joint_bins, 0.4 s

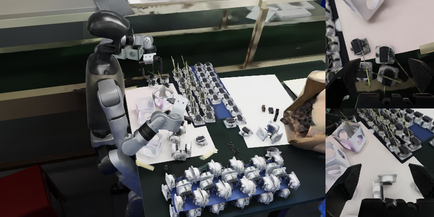R joints -19 -29 -5 -30 0 61 70, 269 -94 108, 39 73 -56, 85 -52 -9, 82. L joints -23 79 -25 25 -17 -35 -79, 218 260 65, 3 -49 -87, -97 21 -15, 82. Camera 21 -893 933, 16 71 -69, 98 -21 1

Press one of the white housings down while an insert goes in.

106 148 189 141 135 100 108 255 128 128 128 128 128 128 128 255
